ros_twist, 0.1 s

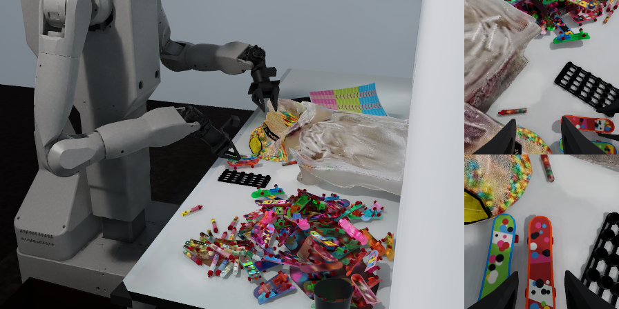R 407 80 48, 65 34 -68, 46 -89 0, 41. L 497 172 195, 44 -66 -62, -83 -56 1, 40. Camera 975 -1714 903, -28 87 -41, 95 31 0

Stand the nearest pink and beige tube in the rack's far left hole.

right_twist: {linear: {x: 0.010, y: -0.017, z: 0.012}, angular: {x: -0.02, y: -0.05, z: -0.03}}
right_gripper: {position: 0.041}
left_twist: {linear: {x: -0.006, y: -0.005, z: -0.004}, angular: {x: 0.00, y: 0.00, z: 0.00}}
left_gripper: {position: 0.040}
